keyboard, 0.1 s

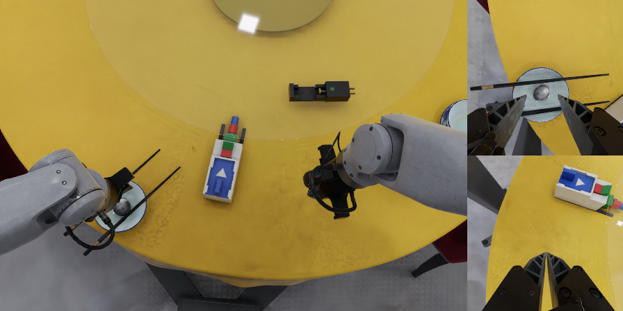R 159 847 198, -33 94 -5, -15 0 99, 0. L -247 865 185, -1 99 13, 76 -7 64, 54. Camera 940, 0 95 31, 100 0 0

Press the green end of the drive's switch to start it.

L> f3
